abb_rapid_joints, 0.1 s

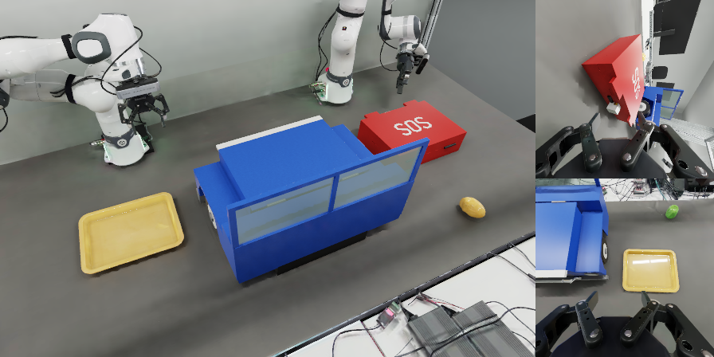R joints -99 79 141 -159 -57 91 69, 313 -417 334, 34 0 -94, 0 -100 0, 84. L joints 49 5 34 -156 -54 102 69, 223 723 141, 71 -55 -43, 40 -19 90, 76. Camera 1335 -459 1077, -64 29 -71, 41 91 0
T_ROB_R: MoveAbsJ [-98.7,78.9,140.8,-159.3,-57.0,90.9,68.9], vmax, fine, tool0;
T_ROB_R: g_MoveTo 84.3;
T_ROB_L: MoveAbsJ [48.6,4.8,34.4,-156.0,-54.4,102.3,68.5], vmax, fine, tool0;
T_ROB_L: g_MoveTo 76.0;

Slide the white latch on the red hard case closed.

T_ROB_R: g_MoveTo 84.9;
T_ROB_L: MoveAbsJ [49.7,5.3,35.6,-153.3,-51.5,100.6,66.3], vmax, fine, tool0;
T_ROB_L: g_MoveTo 84.7;
